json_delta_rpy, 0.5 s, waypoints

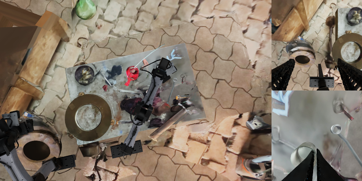R 435 -595 54, 10 -36 -93, -94 -34 3, 8. L 277 281 306, 45 2 -89, 1 -100 -2, 94. Camera 117 -317 1457, 18 -4 -98, -21 -98 0

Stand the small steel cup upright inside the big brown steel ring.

{"right": {"position": {"x": 3.6, "y": -2.5, "z": 31.5}, "rotation": {"roll": -1.9, "pitch": -2.5, "yaw": 0.0}, "grip": 0.00}}
